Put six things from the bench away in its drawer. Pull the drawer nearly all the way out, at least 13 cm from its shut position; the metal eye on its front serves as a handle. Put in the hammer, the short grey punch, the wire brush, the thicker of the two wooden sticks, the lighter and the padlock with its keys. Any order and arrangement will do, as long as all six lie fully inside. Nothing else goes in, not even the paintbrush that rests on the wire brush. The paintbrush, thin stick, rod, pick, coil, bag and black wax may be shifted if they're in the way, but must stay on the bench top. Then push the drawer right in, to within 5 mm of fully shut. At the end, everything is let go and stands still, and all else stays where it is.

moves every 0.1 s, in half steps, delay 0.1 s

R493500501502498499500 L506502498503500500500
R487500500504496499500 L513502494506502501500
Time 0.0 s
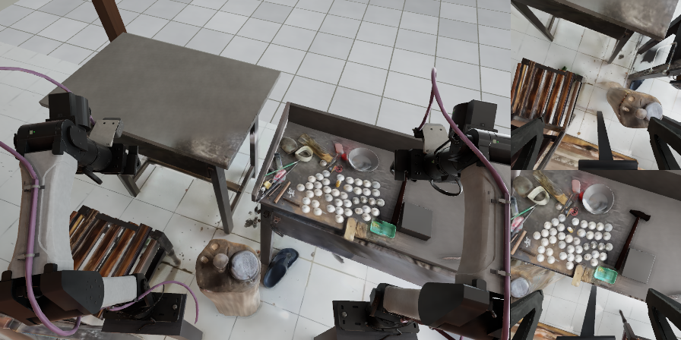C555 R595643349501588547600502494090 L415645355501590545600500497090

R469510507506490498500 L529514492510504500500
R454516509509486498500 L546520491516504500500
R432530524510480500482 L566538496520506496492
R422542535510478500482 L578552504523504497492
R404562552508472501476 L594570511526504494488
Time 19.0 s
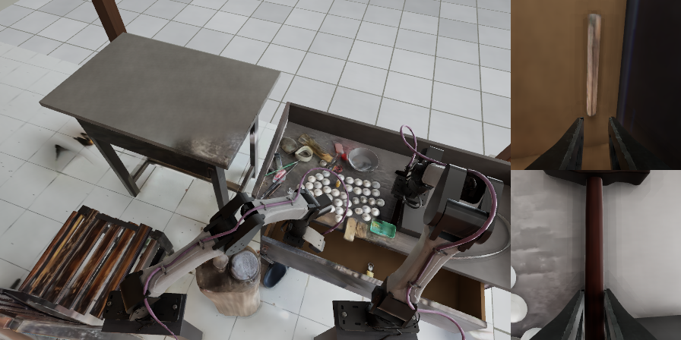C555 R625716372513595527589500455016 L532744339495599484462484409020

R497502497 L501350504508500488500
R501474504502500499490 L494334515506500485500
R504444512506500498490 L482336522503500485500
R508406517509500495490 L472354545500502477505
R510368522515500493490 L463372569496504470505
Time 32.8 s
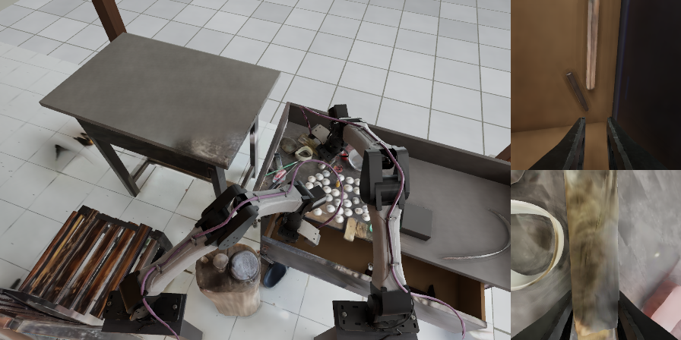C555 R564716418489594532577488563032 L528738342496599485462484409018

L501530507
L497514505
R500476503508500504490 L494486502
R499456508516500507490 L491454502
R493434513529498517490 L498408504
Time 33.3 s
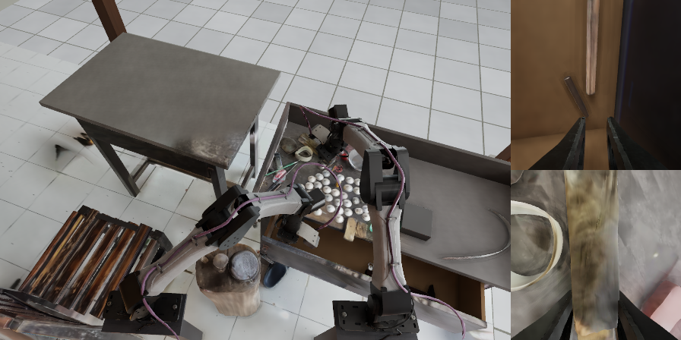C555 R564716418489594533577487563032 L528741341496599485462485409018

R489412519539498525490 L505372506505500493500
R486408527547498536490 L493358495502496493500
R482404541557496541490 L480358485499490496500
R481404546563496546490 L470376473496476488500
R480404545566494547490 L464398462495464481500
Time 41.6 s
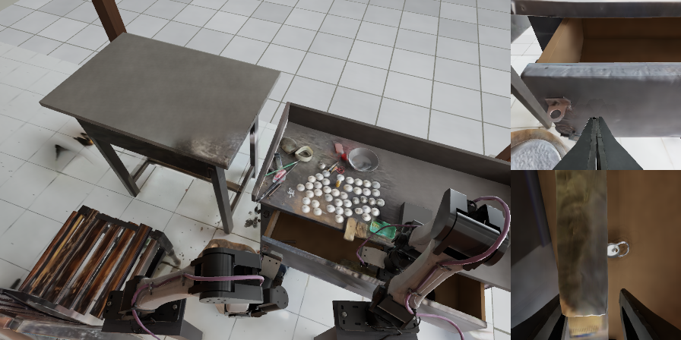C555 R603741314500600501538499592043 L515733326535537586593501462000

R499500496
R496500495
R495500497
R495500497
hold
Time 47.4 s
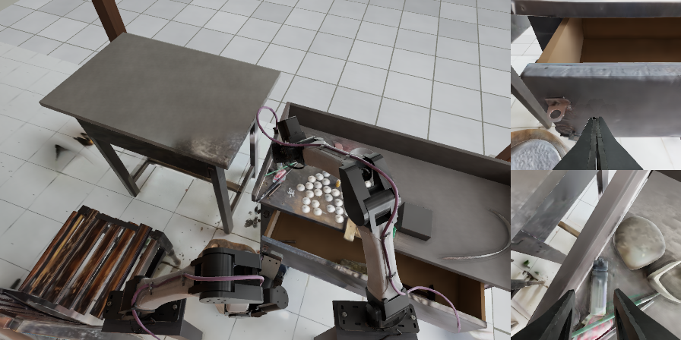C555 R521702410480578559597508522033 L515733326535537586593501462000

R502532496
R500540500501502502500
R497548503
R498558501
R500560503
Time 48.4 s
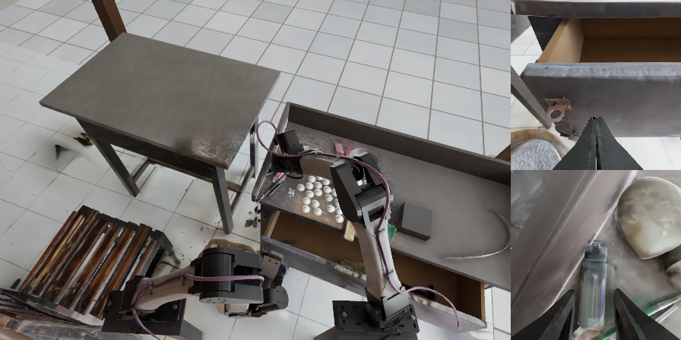C555 R522715409481579558597508521033 L515733326535537586593501462000

R500516503
R501514502
R500514500
R500514500
R500514500
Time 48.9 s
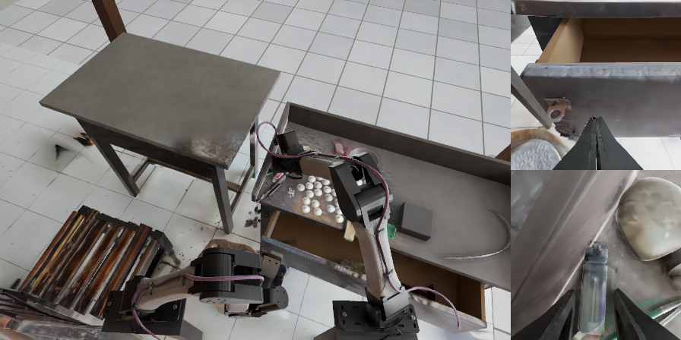C555 R521716409480578559597508521033 L515733326535537586593501462000

R502514499
R502512496
R502512493496500498466
R502512493496500498466
R502512493496498498479
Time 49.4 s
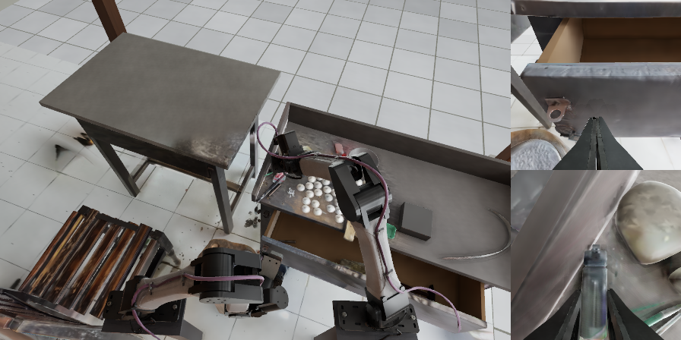C555 R521716410480577560597509521021 L515733326535537586593501462000

R502512493496498498479
R502512493496498498479
R501512492
R501512492
R499484498500500500490
R495458507503500503490
R495416509508498504490
R493372513512498506490
R499360493508494504490
R504346479505488503490
R512342457503478503490
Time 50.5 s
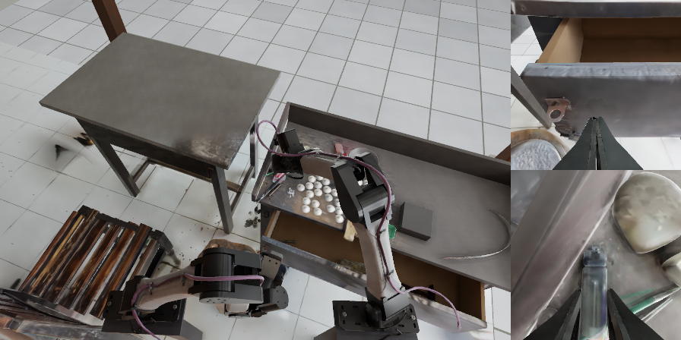C555 R522715408482580557598507520021 L515733326535537586593501462000

R520354432498470501490
R536384401487458497490
R542410381482450494490
R545436358475440492490
R546452341473432489490
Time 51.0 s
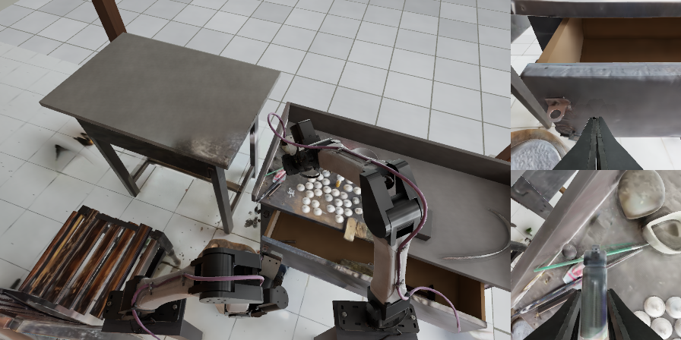C555 R529699390476588541592508538021 L515733326535537586593501462000

R548464330471426487490
R549470329473424486490
R550476330473424483490
R552484332475424482490
R547496349479428484490
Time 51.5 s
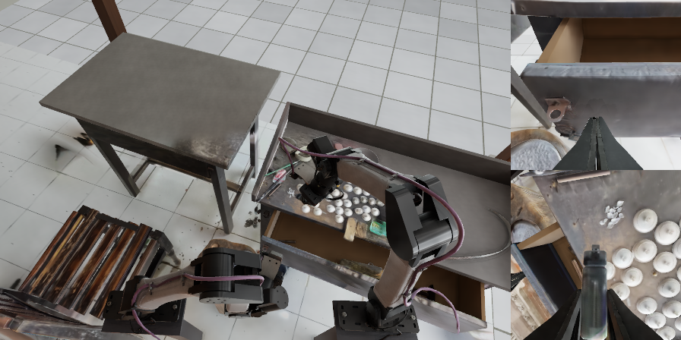C555 R541702357478597506571511569021 L515733326535537586593501462000

R546506363482434484490
R535516394489444486490
R527522419496452488490
R516520453502464493490
R510516477506474498490
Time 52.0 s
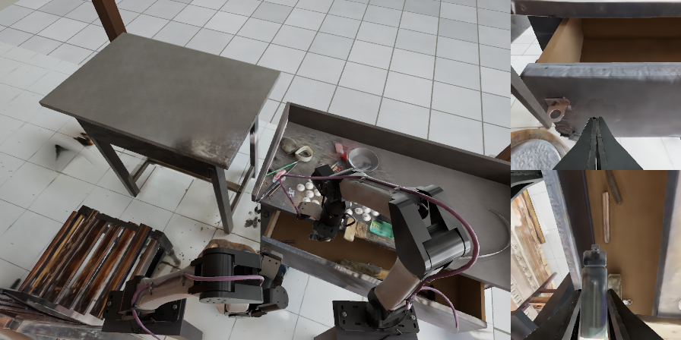C555 R549710333490598483548520586021 L515733326535537586593501462000

R500508503511484501490
R494508512511488504490
R493500513511492504490
R492494512508494504490
R492488512508494504490
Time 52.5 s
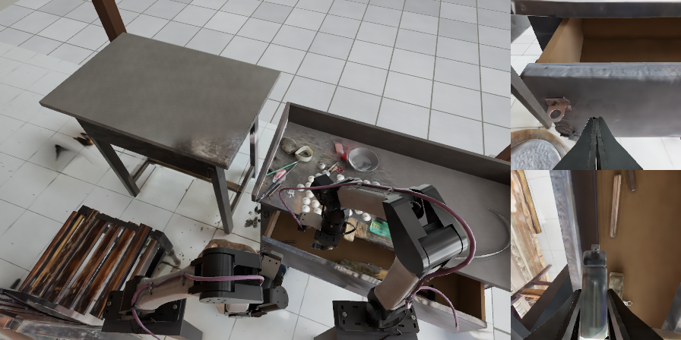C555 R552715328494598481540520589021 L515733326535537586593501462000

R492484512508496504490
R493484511508496504490
R493484511507496502490
R495484509507496502490
R495484509507496502490
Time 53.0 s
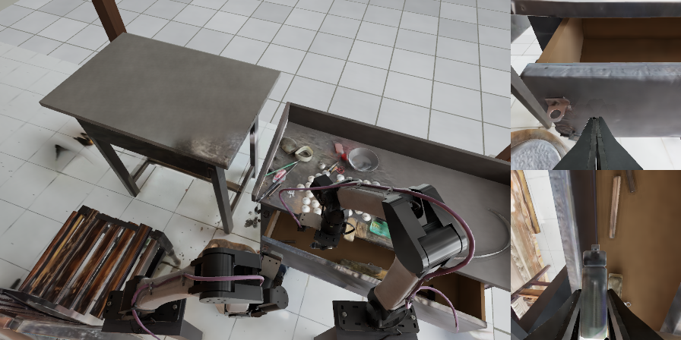C555 R551716328494598481539519590021 L515733326535537586593501462000

R495484509505498503490
R496488508
R497492505
R498496501
hold
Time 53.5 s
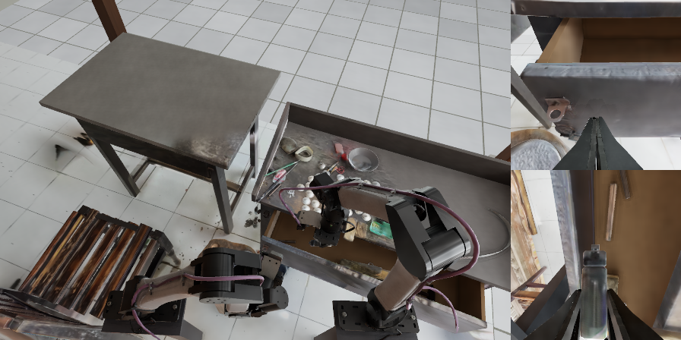C555 R551714330493599484537517591021 L515733326535537586593501462000

hold
hold
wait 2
R498510501
R500518500
R500534500
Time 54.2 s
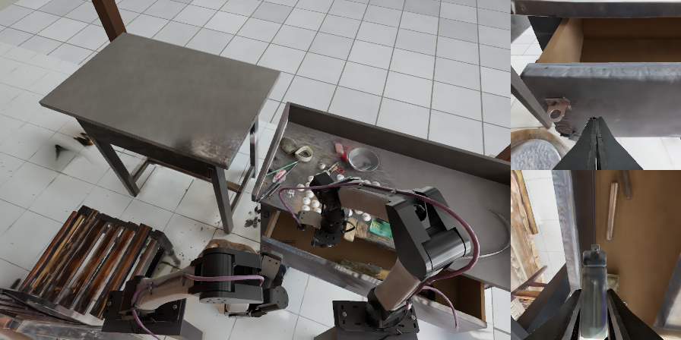C555 R551714330494598484537517591021 L515733326535537586593501462000

R500550497
R502574493
R504588489
R502600493
R499604498
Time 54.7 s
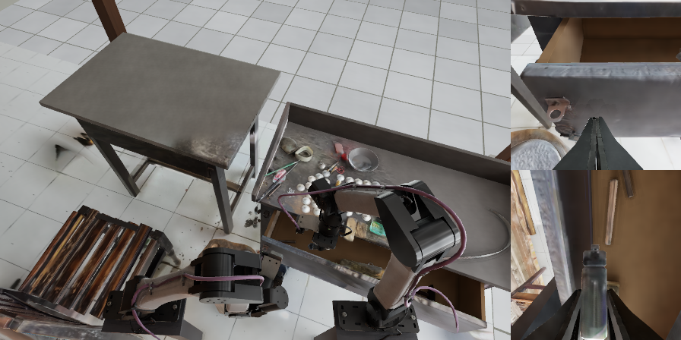C555 R551723329494598483537518591021 L515733326535537586593501462000

R498600504
R498592507
R495576519507502502490
R494566528508500504490
R496554521507500502490
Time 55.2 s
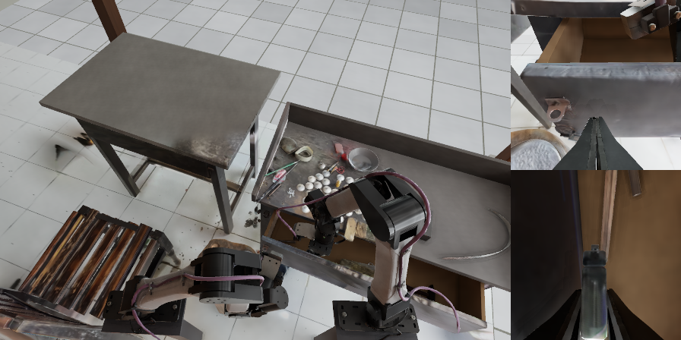C555 R550738330494598483537518591021 L515733326535537586593501462000

R499544514
R500532510504500502514
R500524510504500502512
R503520510506500501511
R503518510
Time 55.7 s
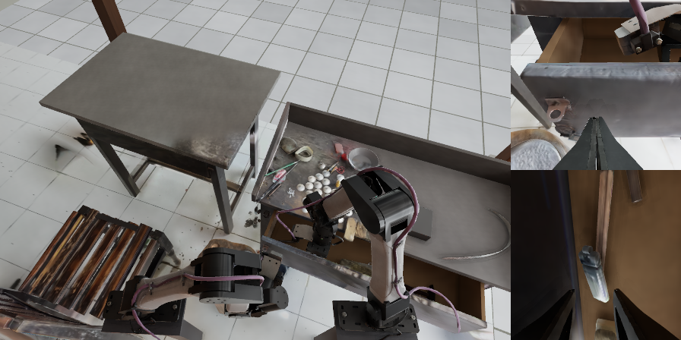C555 R550743331493598483537518591033 L515733326535537586593501462000

R505518509
R503518507
R505508503
R507496502
R505472506
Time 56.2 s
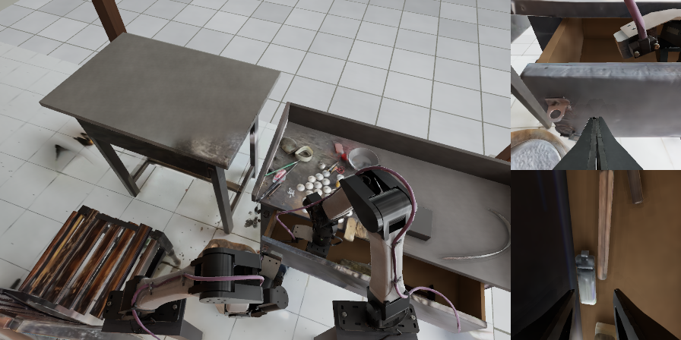C555 R550744331492598484536518591033 L515733326535537586593501462000

R503450510506502501500
R499416518508502501500
R497392525510502502500
R501370520507502499500
R506360508
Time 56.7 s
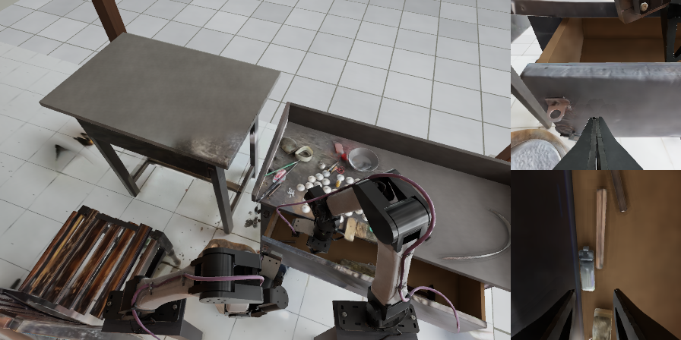C555 R548732335490599489536514592033 L515733326535537586593501462000

R516364482493500495508
R524374463487500493508
R529404453481500489508
R530426448478500489500
R528458446477500488500
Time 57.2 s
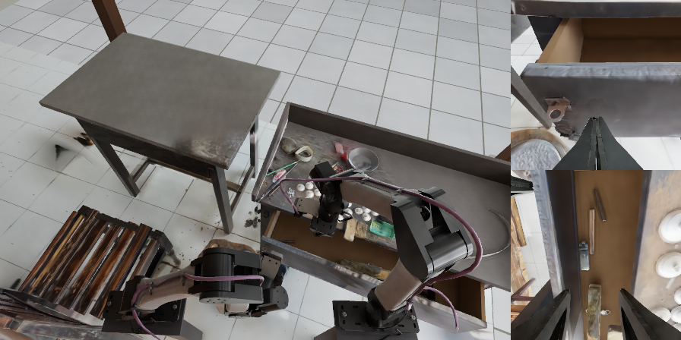C555 R548708339489599494536510593043 L515733326535537586593501462000

R527474447478500489500
R520484461484500493500
R514486473491500495500
R510486484495502497500
R507486487
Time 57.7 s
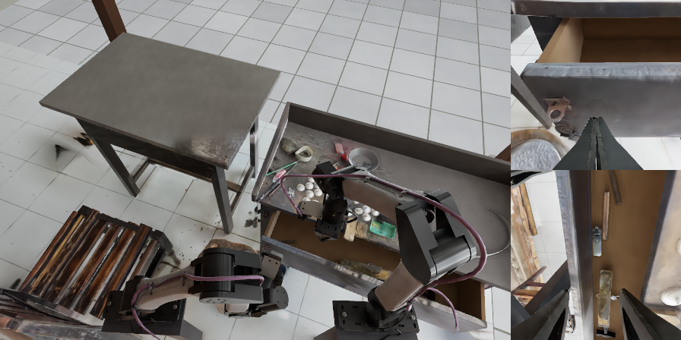C555 R551705333492599485536516592044 L515733326535537586593501462000

R508486488
R507486489
R505488491
R503492495
R502496496
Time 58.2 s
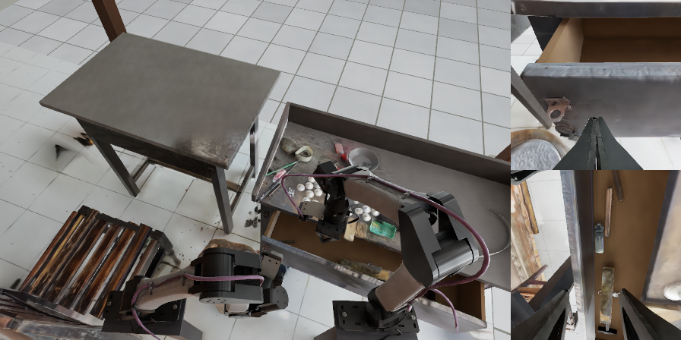C555 R551704332493599484537517591044 L515733326535537586593501462000

hold
hold
hold
hold
L504498502
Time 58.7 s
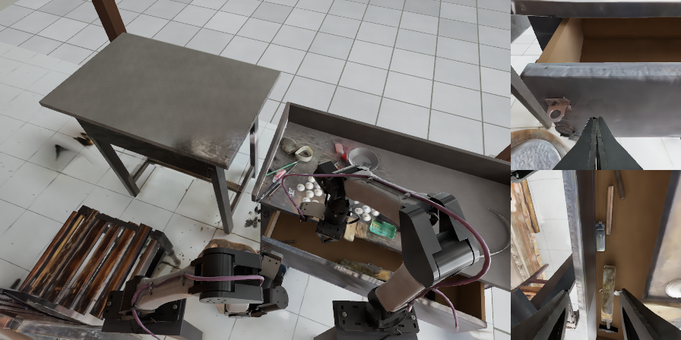C555 R552704331494598484537518591044 L515733326535537586593501462000

L508498504500500497500
L518494509501500494500
L527490514499500493500
L529490523499502493500
L530492530501502494500
L526496548
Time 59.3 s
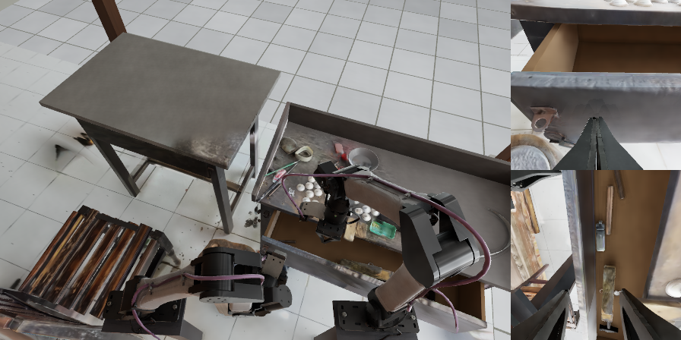C555 R552704331494598484537517591044 L519732327537535586592497462000

L528500557
L531500570
L536496589
L540492604
L541492611
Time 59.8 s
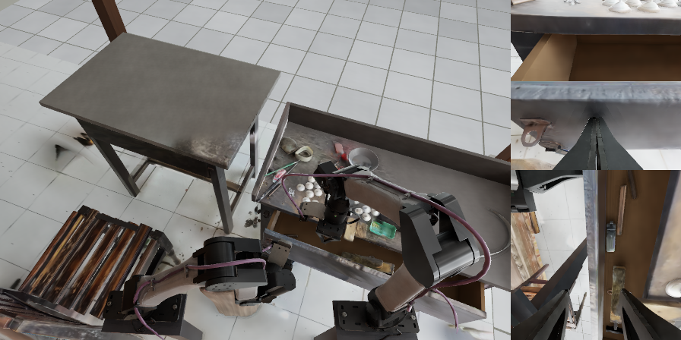C555 R552704331494598484537517591044 L524732337537536586592498461000

L540494609502500499500
L536494605
L531494596
L528494585
L522494572
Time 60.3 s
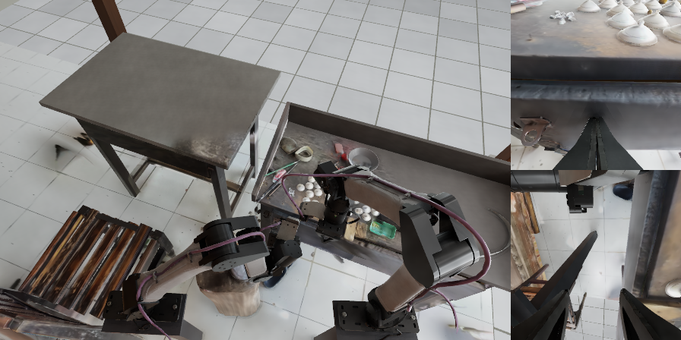C555 R552704332494598484537517591044 L531732355537536586592497462000

L518494563
L513494554
L511494548
L510494544
L509494539
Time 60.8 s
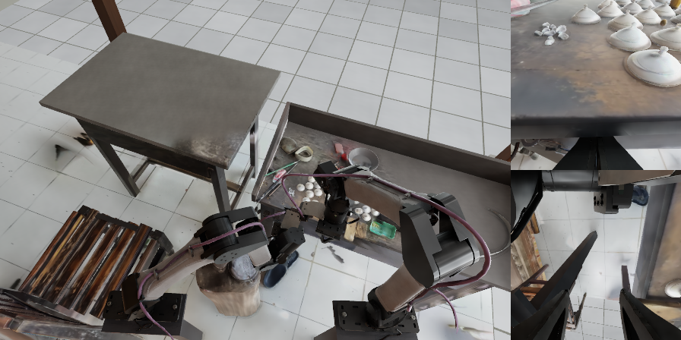C555 R552704332493599484537517591044 L534732363536536586592498461000

L501498536503500500500
L494504531
L490508529500500500500
L484512528500498500500
L486506527
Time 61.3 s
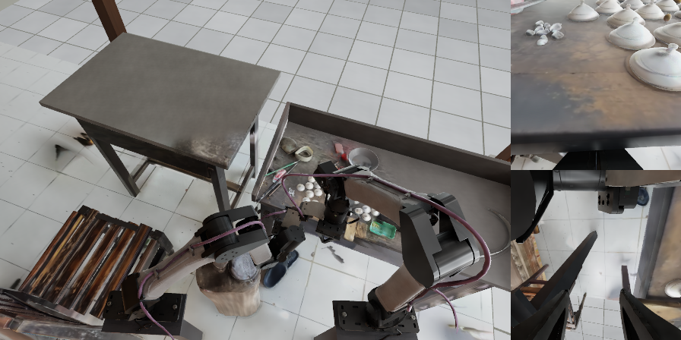C555 R552704332493599484537517591044 L535733364537537585592500460000

L486504527
L486502527
L486502527
L486502527
L487500526
L489496524
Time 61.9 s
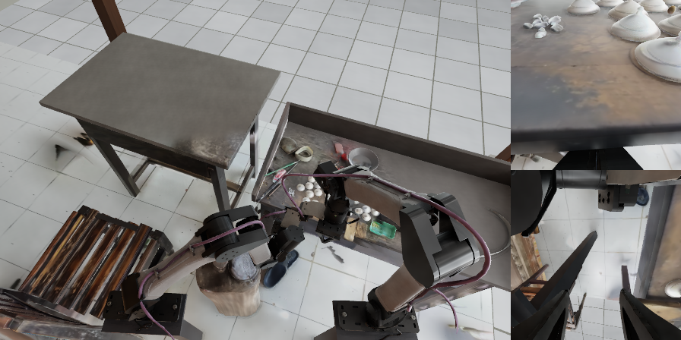C555 R552704332493599484537517591044 L534734364537538585591501459000

L492494525
L490492523
L494478521503496495500
L497464518505496491500
L494452505506496488500
L492438491506494485500
L482438465506494488500
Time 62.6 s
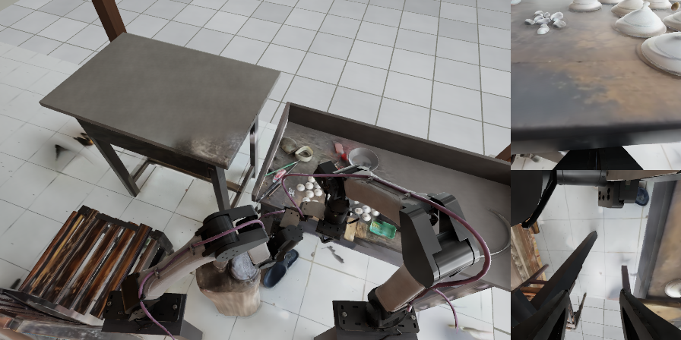C555 R552704332493599484537517591044 L533735364537538585591501459000

L488436438507498487500
L493440415504500486529
L496450400504502486529
L494462407502502490536
L487472420501500492517
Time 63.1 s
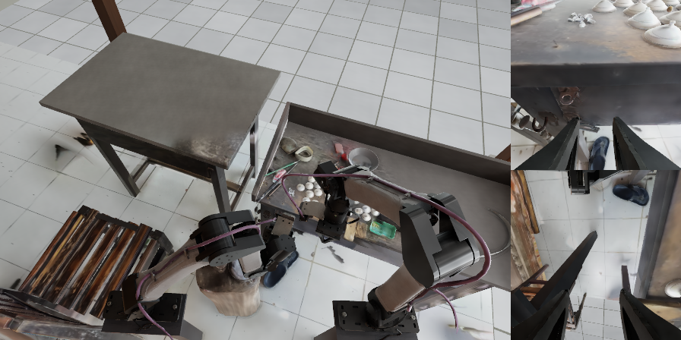C555 R552704332493599484537517591044 L525732355535538586592502461032

L486480442501498494509
L489484452501498494500
L501478466502498493500
L509474472502500493500
L512472477502500493500
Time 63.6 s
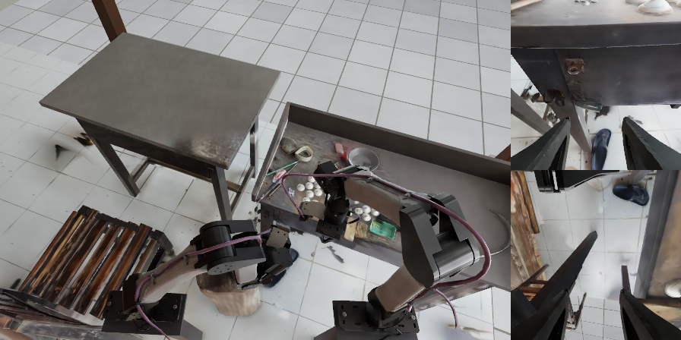C555 R552704332493599484537517591044 L521733348534539586592503462044

L512474477502500493500
L512474477502502493500
L514474476502502493500
L512476480501502494500
L507482489
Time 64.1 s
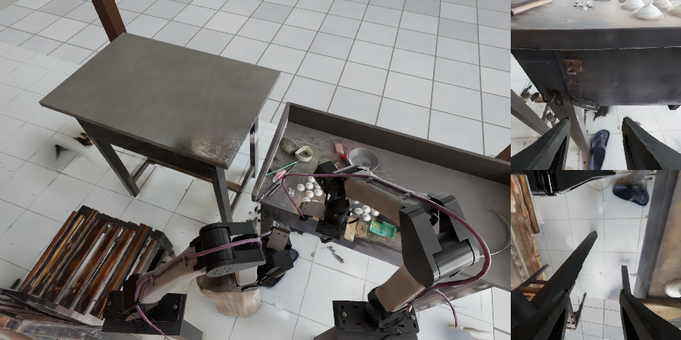C555 R552704332493599484537517591044 L522731345535538586592502462044

L500494497
L494506499
L494510499
L496508498
L497506500
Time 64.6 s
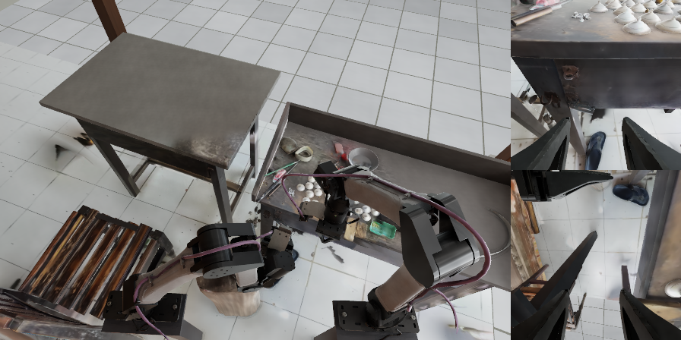C555 R552704332493599484537517591044 L523729345535537586593500462044

L497504500
hold
hold
hold
hold
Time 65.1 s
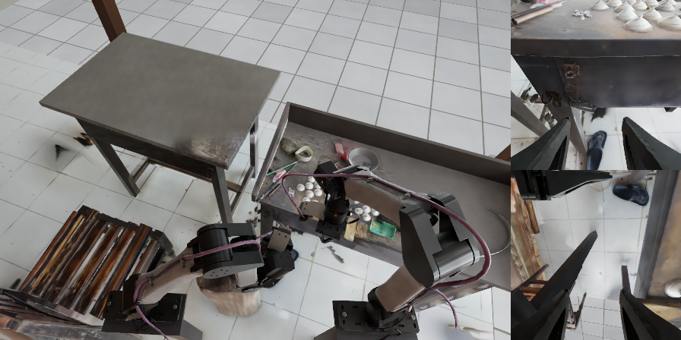C555 R552704332493599484537517591044 L523730345535537586593500462044

hold
hold
hold
hold
hold
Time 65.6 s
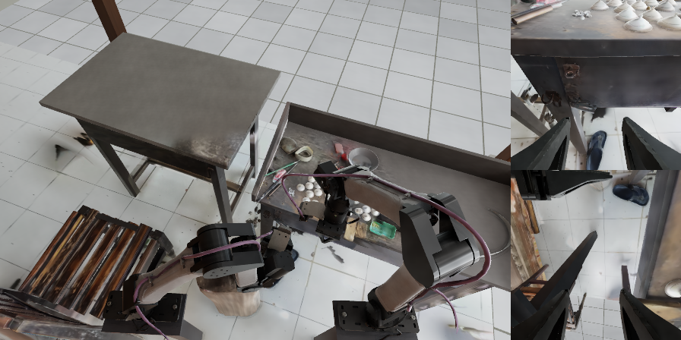C555 R552704332493599484537517591044 L523730345535537586593500462044

hold
hold
hold
hold
hold
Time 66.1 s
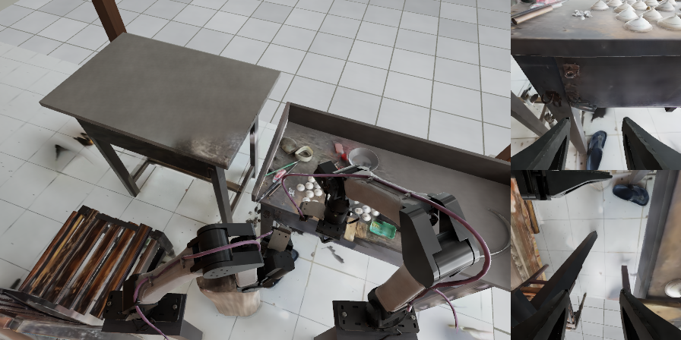C555 R552704332493599484537517591044 L522730345535537586593500462044

done
